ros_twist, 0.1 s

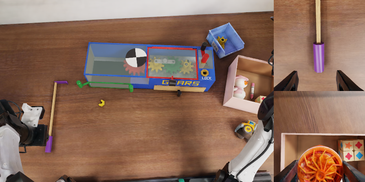R 366 -499 158, -14 -39 -91, -95 31 1, 51. L 191 365 89, 11 -1 -99, -3 -100 0, 45. Camera 28 23 885, 37 -1 -93, -5 -100 -1

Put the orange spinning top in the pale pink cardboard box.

right_twist: {linear: {x: -0.010, y: 0.004, z: -0.092}, angular: {x: -0.07, y: -0.11, z: 0.00}}
right_gripper: {position: 0.039}
left_twist: {linear: {x: 0.000, y: 0.000, z: 0.000}, angular: {x: 0.00, y: 0.00, z: 0.00}}
left_gripper: {position: 0.046}
